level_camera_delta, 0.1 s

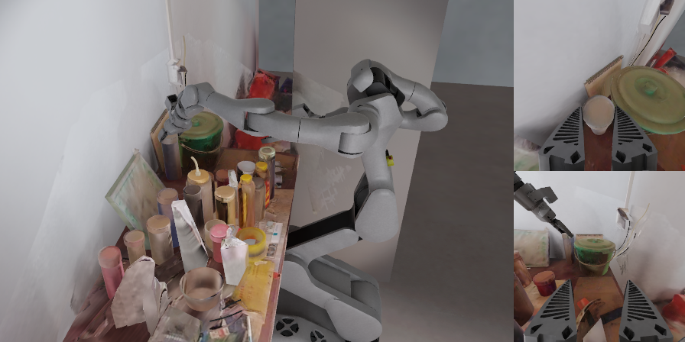R 48 1055 1831, -88 36 31, 31 -7 95, 119. L -354 1021 1744, -37 74 56, 83 -1 56, 73. Camera 1234, 0 56 83, 100 0 0

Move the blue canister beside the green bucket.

R500500500500500500499 L498507499500500500495
